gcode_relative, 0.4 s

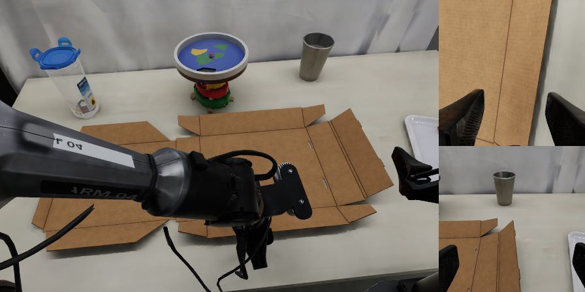R 179 -310 205, 97 -4 -25, -4 -100 2, 99. L 156 -35 84, 29 -23 -93, -96 -11 -27, 54. Camera -49 37 548, 63 -4 -78, -9 -100 -2

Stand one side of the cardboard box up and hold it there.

T2 G91 G1 X-2.8 Y-27.8 Z-14.4 A1.5 B-1.5 C-2.6 S51.6
